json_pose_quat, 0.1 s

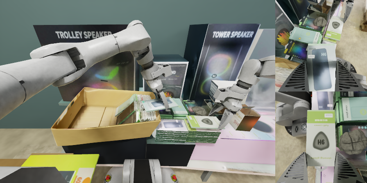R 250 -443 824, 1 21 -98, 100 -4 0, 93. L 288 -122 940, 9 -40 -91, -97 -24 1, 94. Base. Camera -239 24 1312, 87 0 -50, 0 -100 0
{"right": {"position": [0.250, -0.443, 0.824], "rotation": [0.072, -0.718, -0.688, -0.075], "gripper": 0.093}, "left": {"position": [0.288, -0.122, 0.940], "rotation": [0.131, 0.770, -0.602, 0.163], "gripper": 0.094}, "base": [0.000, 0.000, 0.000]}

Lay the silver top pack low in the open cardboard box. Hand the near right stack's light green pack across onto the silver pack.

{"right": {"position": [0.251, -0.441, 0.840], "rotation": [0.071, -0.718, -0.688, -0.076], "gripper": 0.087}, "left": {"position": [0.291, -0.072, 0.933], "rotation": [0.125, 0.805, -0.556, 0.165], "gripper": 0.088}}
